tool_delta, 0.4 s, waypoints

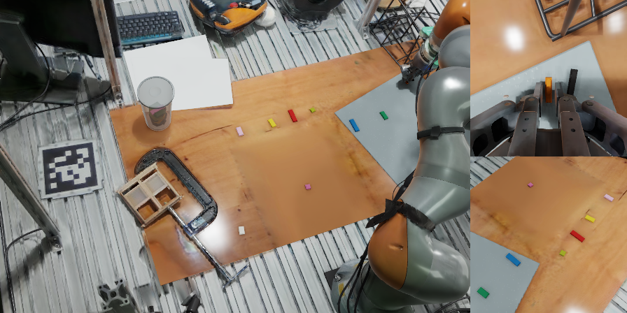R 758 1324 1019, -2 99 14, 98 0 18, 17. Camera 1345, 9 89 45, 99 -10 0

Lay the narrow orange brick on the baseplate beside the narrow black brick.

R499500476500500500539
